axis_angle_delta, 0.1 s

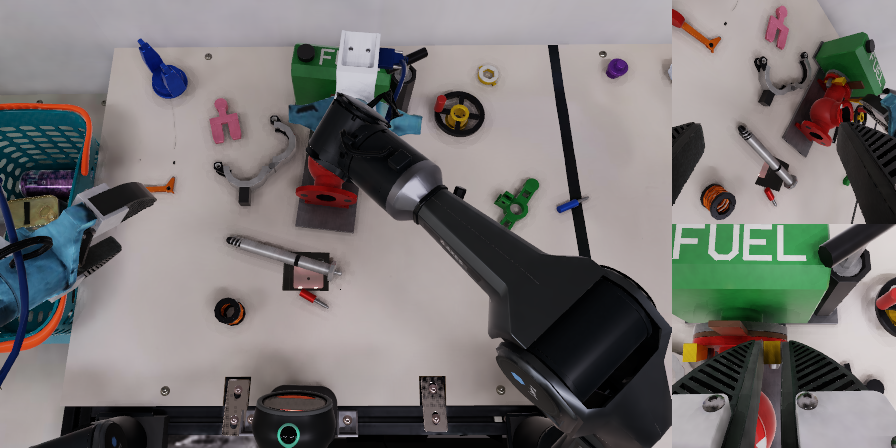R 449 -44 113, 58 -8 -81, -11 -99 1, 10. L 260 234 188, 63 -37 -68, 36 -63 68, 93. Camera 106 -15 709, 28 1 -96, 0 -100 -1

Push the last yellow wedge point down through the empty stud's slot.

right gripper: 0.0
left position: -0.2 -1.2 1.2; rotation: -0.77 0.01 -0.63 4.6; gripper: 9.4
